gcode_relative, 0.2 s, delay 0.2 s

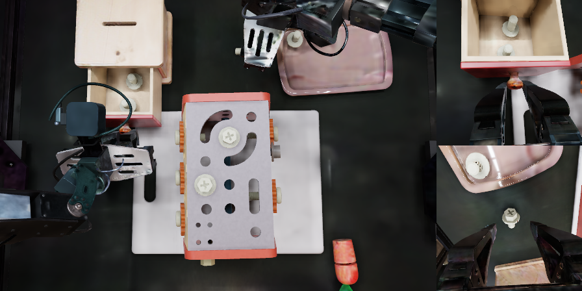R 266 -57 59, 1 3 -100, -98 20 0, 48. L 99 176 53, 63 -10 -77, 1 -99 14, 17. Camera 1 4 698, 12 1 -99, 0 -100 -1

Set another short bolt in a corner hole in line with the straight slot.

T1 G91 G1 X0.0 Y-0.7 Z-7.2 A-1.6 B0.5 C1.2 S49.2
T2 G91 G1 X-5.0 Y0.5 Z-0.3 A-0.1 B-0.1 C0.0 S0.0
